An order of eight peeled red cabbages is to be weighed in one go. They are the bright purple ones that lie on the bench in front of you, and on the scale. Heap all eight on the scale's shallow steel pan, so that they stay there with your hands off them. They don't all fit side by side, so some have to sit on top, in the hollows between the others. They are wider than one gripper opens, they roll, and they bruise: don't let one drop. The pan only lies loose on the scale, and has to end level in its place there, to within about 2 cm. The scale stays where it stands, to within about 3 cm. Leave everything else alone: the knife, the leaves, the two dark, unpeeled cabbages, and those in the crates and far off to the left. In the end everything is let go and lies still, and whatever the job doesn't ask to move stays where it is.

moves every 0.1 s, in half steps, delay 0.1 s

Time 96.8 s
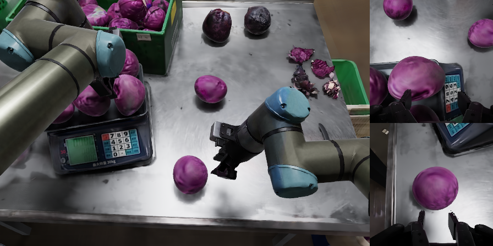C556 R514680337462592506515500599038 L455651373526597501504500400070

L581506392500518486500
L527504461498506496500
L522504466498504496500
hold
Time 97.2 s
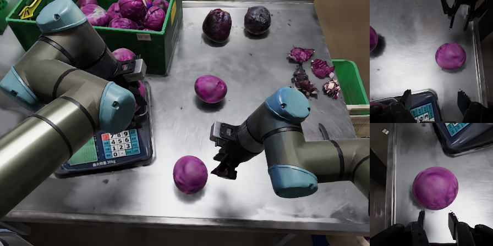C556 R514680337462592506515500599038 L465651359532595498496499400070

hold
hold
hold
L509518495500502500500
L532556484500504496500
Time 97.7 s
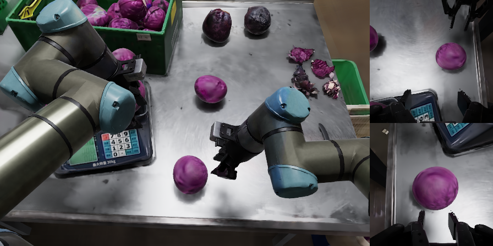C556 R514680337462592506515500599038 L466651359532595499496500400070

L559602462501508494500
L573634440499512490500
L569636423499514490500
L553618422499512490500
